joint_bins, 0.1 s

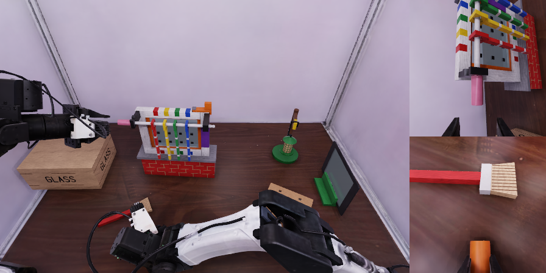R joints 82 142 104 -17 35 39, 176 162 13, 64 39 -66, 53 -85 0, 19. L joints -9 67 62 -25 30 87, 339 260 295, 66 -62 -43, -52 4 -85, 37. Camera -158 -20 663, 77 2 -64, 2 -100 -1

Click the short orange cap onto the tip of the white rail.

128 126 129 123 128 128 0 129 125 124 133 130 129 102
